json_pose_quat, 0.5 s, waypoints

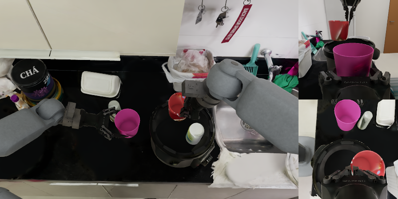R 419 -96 512, 12 27 -95, 99 4 13, 6. L 409 99 412, 1 -96 -28, -100 0 -4, 85. Camera 29 10 1308, 49 1 -87, 5 -100 2
{"right": {"position": [0.419, -0.096, 0.512], "rotation": [0.053, -0.680, -0.718, -0.141], "gripper": 0.006}, "left": {"position": [0.409, 0.099, 0.412], "rotation": [0.413, 0.557, -0.574, 0.435], "gripper": 0.085}}

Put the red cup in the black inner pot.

{"right": {"position": [0.420, -0.110, 0.473], "rotation": [0.056, -0.694, -0.706, -0.130], "gripper": 0.000}, "left": {"rotation": [0.413, 0.558, -0.573, 0.436], "gripper": 0.065}}
